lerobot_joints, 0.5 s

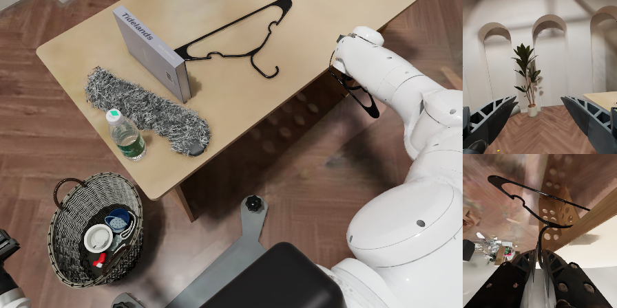R joints -69 -28 53 -50 -71 -3 42, 380 -741 -8, 24 -69 -69, 95 30 3, 7. L joints 109 -82 -100 -109 -4 -5 -1, 491 310 182, 99 9 8, 10 -99 -12, 79. Camera 84 -18 809, 31 -24 -92, -61 -79 0
{"right_j1.pos": -68.6, "right_j2.pos": -28.4, "right_j3.pos": 52.5, "right_j4.pos": -50.0, "right_j5.pos": -70.6, "right_j6.pos": -3.5, "right_j7.pos": 41.8, "right_grip.pos": 8, "left_j1.pos": 108.9, "left_j2.pos": -81.8, "left_j3.pos": -99.9, "left_j4.pos": -108.8, "left_j5.pos": -4.4, "left_j6.pos": -4.9, "left_j7.pos": -1.2, "left_grip.pos": 100}

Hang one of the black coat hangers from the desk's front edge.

{"right_j1.pos": -68.4, "right_j2.pos": -29.6, "right_j3.pos": 52.0, "right_j4.pos": -48.7, "right_j5.pos": -71.5, "right_j6.pos": -2.6, "right_j7.pos": 41.2, "right_grip.pos": 25, "left_j1.pos": 108.9, "left_j2.pos": -81.8, "left_j3.pos": -99.9, "left_j4.pos": -108.8, "left_j5.pos": -4.4, "left_j6.pos": -4.9, "left_j7.pos": -1.2, "left_grip.pos": 100}
